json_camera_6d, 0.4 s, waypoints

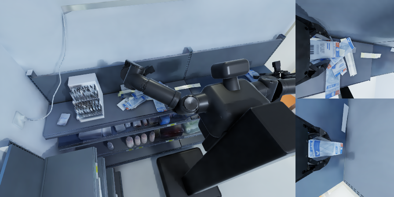R 1005 -209 1386, -18 -19 97, 96 -26 13, 65. L 21 -84 1304, 44 45 77, 30 74 -60, 86. Camera 1027, 0 -60 -80
{"right": {"position": [1.005, -0.209, 1.386], "rotation": [-0.224, -0.948, -0.226, 0.958, -0.256, 0.127], "gripper": 0.065}, "left": {"position": [0.021, -0.084, 1.304], "rotation": [0.844, -0.501, -0.192, 0.302, 0.739, -0.602], "gripper": 0.086}}

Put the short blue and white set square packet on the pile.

{"right": {"position": [1.004, -0.204, 1.391], "rotation": [-0.229, -0.947, -0.224, 0.956, -0.263, 0.132], "gripper": 0.103}, "left": {"position": [0.023, -0.082, 1.300], "rotation": [0.844, -0.501, -0.192, 0.301, 0.739, -0.603], "gripper": 0.062}}
